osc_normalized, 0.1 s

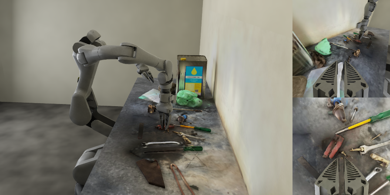R 497 -193 38, 0 1 -100, 80 -60 -1, 20. L 359 368 172, 56 -59 -58, -73 -69 0, 26. Camera 546 -1764 811, -10 93 -34, 99 11 0

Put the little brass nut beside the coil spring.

[0.006, 0.006, -0.009, 0.002, -0.004, 0.001, 0.65, 0.000, 0.000, 0.000, 0.000, 0.000, 0.000, 0.56]
